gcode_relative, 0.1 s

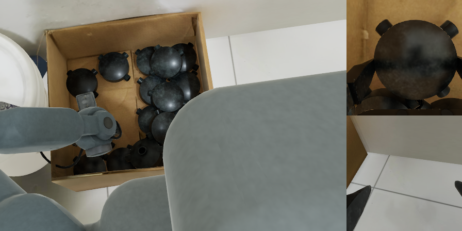R 309 -335 237, 79 21 -57, 26 -97 1, 101. L 308 255 36, 16 13 -98, 16 -98 -10, 89. Camera 36 73 1245, 24 -3 -97, -14 -99 0

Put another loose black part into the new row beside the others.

T2 G91 G1 X0.7 Y0.2 Z10.0 A0.0 B0.0 C0.0 S72.7
